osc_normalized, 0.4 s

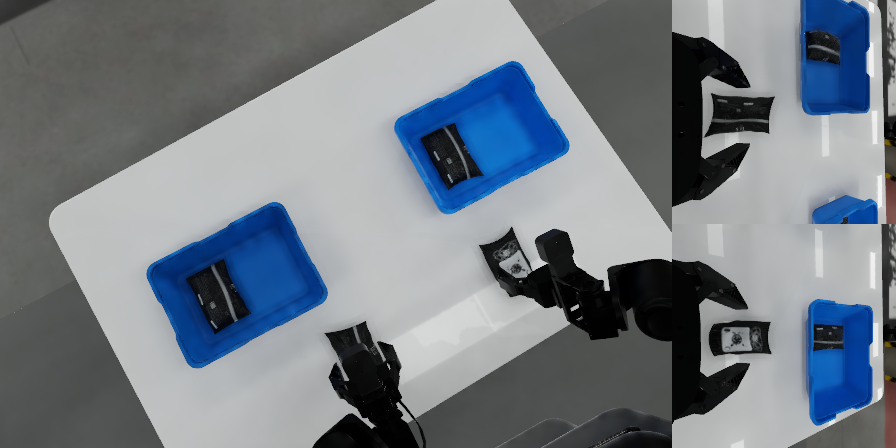R 263 -261 85, 46 -1 -89, -3 -100 0, 89. L 257 120 83, 46 -4 -89, -5 -100 2, 90. Camera 365 109 1167, 13 -7 -99, -48 -87 0

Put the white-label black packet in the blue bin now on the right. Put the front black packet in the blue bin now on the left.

[-0.076, -0.010, -0.225, 0.012, 0.087, 0.020, -0.99, -0.053, 0.002, -0.222, 0.035, 0.078, -0.022, -0.99]
